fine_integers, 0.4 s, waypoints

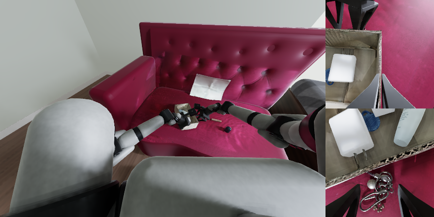R 551 -204 25, 9 51 -86, 98 -19 -1, 50. L 455 -112 76, 17 -69 -71, -97 -24 0, 3. Base. Camera 65 62 634, 69 1 -72, 2 -100 0
55108,-20353,2466,-21076,-17367,-5818,4996,45500,-11193,7582,19914,-15695,8277,335,0,0,0

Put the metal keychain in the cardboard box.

55257,-20418,1568,-21103,-17430,-5902,5087,45385,-11035,7379,19960,-15700,8185,0,-5,0,8
